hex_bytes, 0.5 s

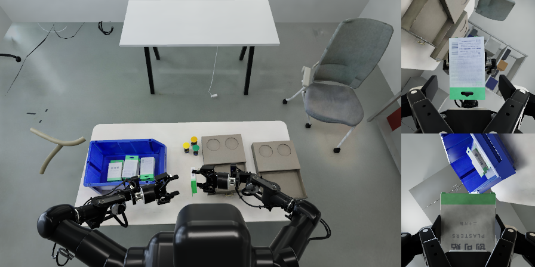R -16 1041 348, -96 22 16, 10 84 -54, 72. L -83 1014 310, 90 23 36, 0 -85 53, 88. Camera 1275, 1 87 49, 100 -1 0

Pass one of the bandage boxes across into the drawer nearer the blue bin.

9A58E375259A8D265636DA7184365AA8C8C1A2B00B
